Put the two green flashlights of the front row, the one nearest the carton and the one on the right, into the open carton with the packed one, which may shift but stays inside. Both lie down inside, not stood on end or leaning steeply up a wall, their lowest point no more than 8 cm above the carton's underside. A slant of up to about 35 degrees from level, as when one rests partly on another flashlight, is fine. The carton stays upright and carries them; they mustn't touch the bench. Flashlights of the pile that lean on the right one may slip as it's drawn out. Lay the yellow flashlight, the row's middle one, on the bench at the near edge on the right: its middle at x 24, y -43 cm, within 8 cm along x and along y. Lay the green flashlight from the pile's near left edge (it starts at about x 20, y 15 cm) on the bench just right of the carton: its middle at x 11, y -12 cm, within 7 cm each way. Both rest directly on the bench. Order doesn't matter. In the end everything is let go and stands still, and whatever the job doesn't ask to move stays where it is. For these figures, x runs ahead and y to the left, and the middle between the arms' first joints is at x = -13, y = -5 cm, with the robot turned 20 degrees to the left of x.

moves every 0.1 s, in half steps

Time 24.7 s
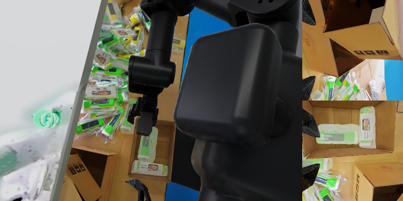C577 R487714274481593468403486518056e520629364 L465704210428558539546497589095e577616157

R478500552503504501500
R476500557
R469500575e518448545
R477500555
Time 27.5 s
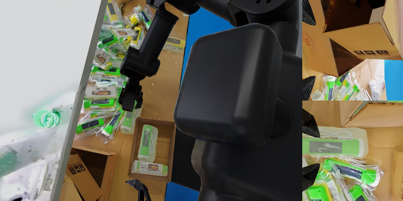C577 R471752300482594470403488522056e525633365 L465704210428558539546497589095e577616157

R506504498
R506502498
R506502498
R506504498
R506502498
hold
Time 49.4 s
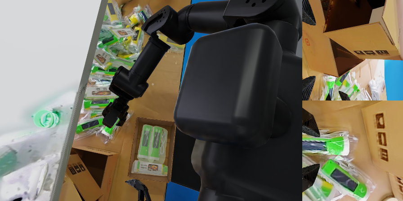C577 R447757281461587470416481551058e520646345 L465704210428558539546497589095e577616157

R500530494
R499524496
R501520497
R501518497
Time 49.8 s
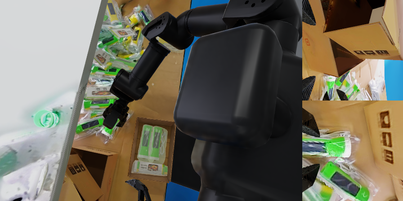C577 R447761280461587470416481551058e520647341 L465704210428558539546497589095e577616157

R501516496
R501514496
R501516497
R499510498502498499469
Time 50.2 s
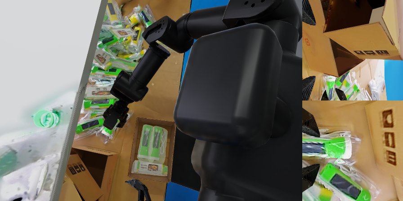C577 R447764280461587470416481551058e520648339 L465704210428558539546497589095e577616157

R502504499502498499469
R499500498500500500476
R500500500500500500485
R500500500500500500485
R500500500500500500485
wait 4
R514490486
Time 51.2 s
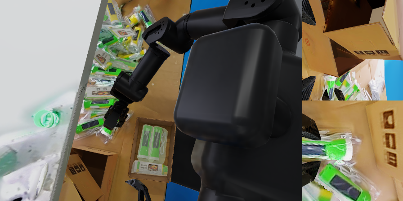C577 R447764279462588471416480551042e520648339 L465704210428558539546497589095e577616157

R530480470
R525444470497498499490
R511412483497496497490
R493388509497494499490
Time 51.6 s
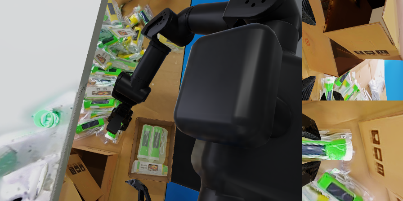C577 R454753275466589469414484549042e521645346 L465704210428558539546497589095e577616157

R491382522496494499490
R507418544497498499490e522470568
R517452560497502499490e539482560
R532476565496504495490
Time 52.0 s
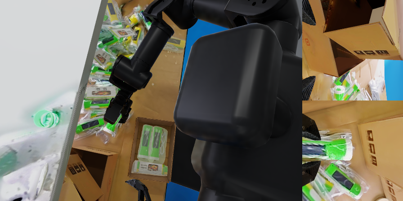C577 R457739283468589467413487548042e524639358 L465704210428558539546497589095e577616157

R538488565498504494490
R534494566499504496490
R536496566497504497490
R524500544
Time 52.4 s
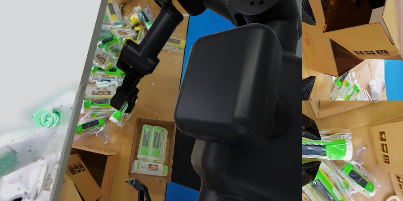C577 R463738295469589466414490551042e532635368 L465704210428558539546497589095e577616157

R533506539
R547506536
R562512550
R541508532
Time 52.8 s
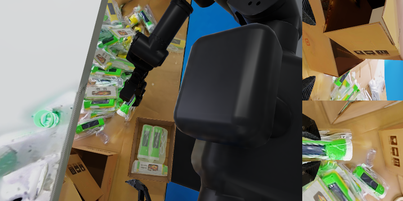C577 R472739303470589466414490551042e540633373 L465704210428558539546497589095e577616157

R543510521e541500513
R554512515501498504490e550502516
R575520520503498503490
R550514514
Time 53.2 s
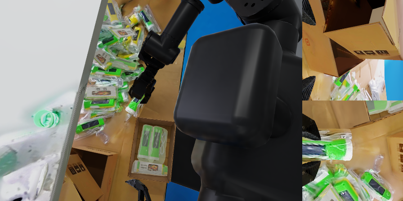C577 R482742306468589467414487550042e549632376 L465704210428558539546497589095e577616157

R550514510501500502490
R557514509502498506490
R581524511503498501490
R551514507
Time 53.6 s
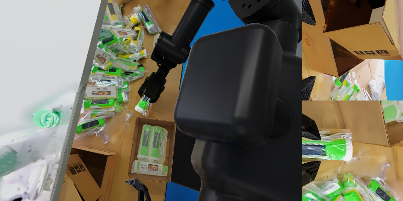C577 R493746308466588468414484549042e555631378 L465704210428558539546497589095e577616157

R543524506501500502490
R545534507502498506490
R564548513504498501490
R544532510
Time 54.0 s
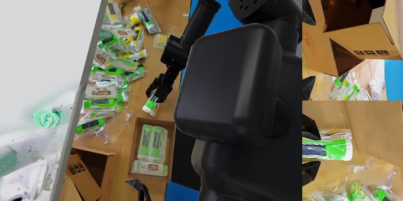C577 R502752309464588469414481547042e559633378 L465704210428558539546497589095e577616157

R521530505
R508534504
R507536502e507522485
R506528498e508518487
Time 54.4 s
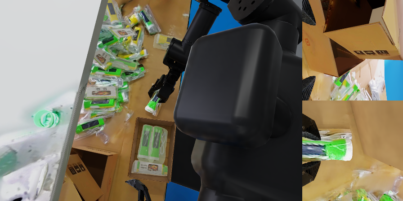C577 R504758311464588469414481547042e560635376 L465704210428558539546497589095e577616157

R505522496
R501516497
R499514498
R500514500
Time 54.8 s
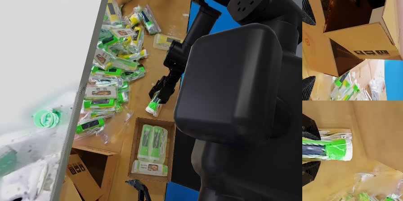C577 R505762310464588469414481547042e560637374 L465704210428558539546497589095e577616157

R500514500
R500514500
R500508500
hold
